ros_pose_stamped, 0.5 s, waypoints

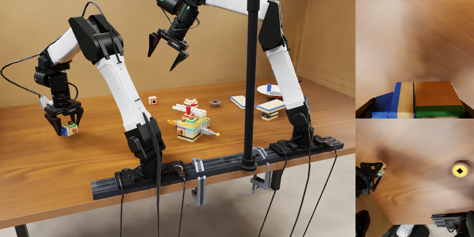R 270 138 275, 14 48 -87, -56 -68 -47, 85. L 327 464 50, 1 -2 -100, 52 -85 2, 63. Camera -722 420 517, 87 -30 -40, -33 -95 -1
right_pose: {position: {x: 0.2697, y: 0.1379, z: 0.2746}, orientation: {x: -0.917, y: 0.304, z: 0.009, w: 0.257}}
right_gripper: {position: 0.0853}
left_pose: {position: {x: 0.3275, y: 0.4643, z: 0.0503}, orientation: {x: 0.962, y: 0.271, z: 0.000, w: 0.009}}
left_gripper: {position: 0.0633}

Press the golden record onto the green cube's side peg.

right_pose: {position: {x: 0.2221, y: 0.1750, z: 0.1108}, orientation: {x: -0.922, y: 0.362, z: 0.109, w: 0.082}}
right_gripper: {position: 0.0848}
left_pose: {position: {x: 0.3276, y: 0.4644, z: 0.0504}, orientation: {x: 0.962, y: 0.271, z: 0.000, w: 0.009}}
left_gripper: {position: 0.0230}
